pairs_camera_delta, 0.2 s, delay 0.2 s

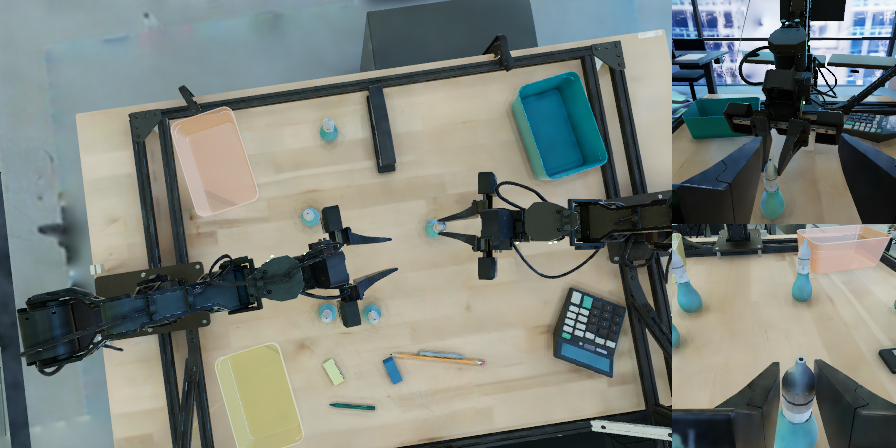R 200 5 914, -92 1 39, 1 -100 5, 18. L 79 52 795, 98 -18 11, 19 98 -4, 42. Camera 1009, 0 -6 -100

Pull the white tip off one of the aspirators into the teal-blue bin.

R: position x=+0 y=+0 z=+0 grip=-13 | L: position x=+49 y=-14 z=+53 rotation rx=+0.0 ry=+0.3 rz=-0.9
